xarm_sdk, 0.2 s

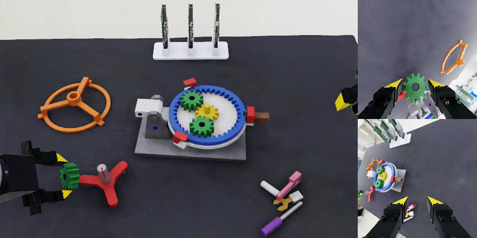R 589 -322 170, 21 41 -89, 8 -91 -40, 39. L 528 257 70, 47 -36 -80, 88 19 43, 53. Camera 128 17 686, 66 0 -75, -4 -100 -3
right.set_servo_cartesian([589.2, -322.4, 169.5, -155.6, -12.8, -0.7])
right.set_gripper_position(395)
left.set_servo_cartesian([527.8, 257.1, 69.9, 151.6, 24.2, 89.9])
left.set_gripper_position(535)

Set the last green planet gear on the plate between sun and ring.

right.set_servo_cartesian([589.2, -322.4, 169.4, -155.5, -12.8, -0.7])
right.set_gripper_position(402)
left.set_servo_cartesian([526.7, 256.9, 90.5, 151.4, 23.8, 88.9])
left.set_gripper_position(123)
